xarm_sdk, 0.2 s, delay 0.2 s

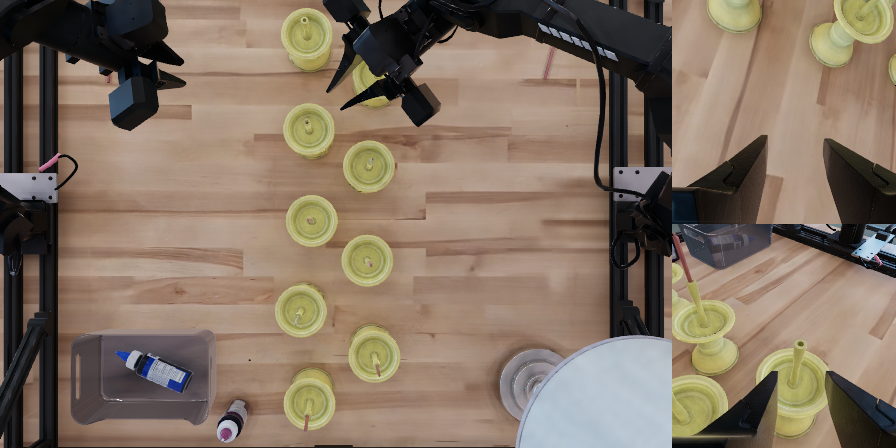R 161 -11 152, -52 70 -48, 79 61 4, 24. L 195 208 134, -11 -57 -81, -94 -21 27, 29. Camera -7 -5 852, 0 0 -100, 0 -100 0
right.set_servo_cartesian([160.8, -11.0, 152.2, 174.8, -60.9, 132.2])
right.set_gripper_position(258)
left.set_servo_cartesian([195.4, 208.0, 134.3, 161.5, -31.0, -67.7])
left.set_gripper_position(304)

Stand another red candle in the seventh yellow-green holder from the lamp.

right.set_servo_cartesian([163.7, -4.2, 149.9, 177.2, -58.4, 133.3])
right.set_gripper_position(317)
left.set_servo_cartesian([204.9, 230.2, 122.8, 161.4, -27.1, -61.7])
left.set_gripper_position(306)
